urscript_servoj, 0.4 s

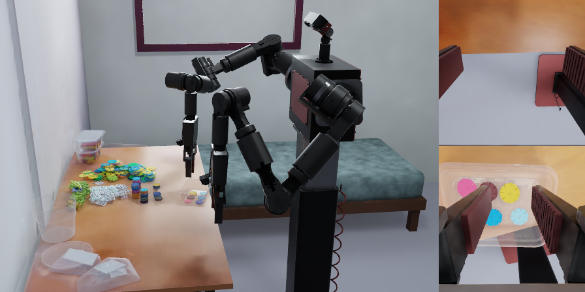R joints -16 86 52 -60 52 105 77, 443 -3 100, 3 -1 -100, -26 -96 0, 38. L joints 50 71 -95 -114 -48 141 -50, 383 458 146, 4 -1 -100, 0 -100 1, 86. Camera 514 1776 855, -10 -93 -34, -99 11 0
servoj([-0.2838, 1.5078, 0.9011, -1.0456, 0.9047, 1.8372, 1.3524]) # right
rq_move(142) # right
servoj([0.8678, 1.2460, -1.6634, -1.9848, -0.8358, 2.4648, -0.8673]) # left
rq_move(0) # left

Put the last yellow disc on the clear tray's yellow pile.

servoj([-0.2799, 1.4888, 0.9071, -0.9590, 0.9021, 1.7827, 1.2290]) # right
rq_move(141) # right
